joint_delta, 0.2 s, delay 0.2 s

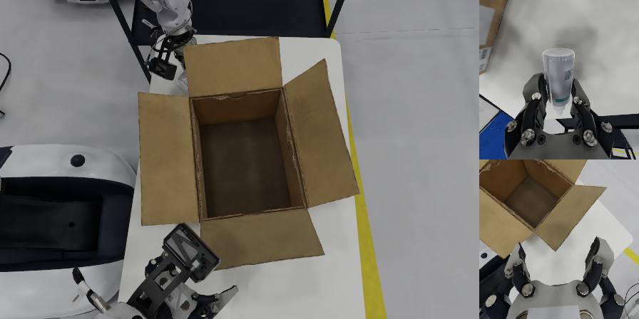R joints -57 -39 76 -121 -34 -11 60, 431 -189 292, 51 50 -70, 70 -72 0, 107. L joints -6 -26 27 -84 112 -30 17, 370 350 53, 12 -25 -96, -76 59 -25, 41. Camera 482 -195 813, 1 33 -94, 100 -4 0

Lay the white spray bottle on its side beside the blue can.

L522468504545497521507459
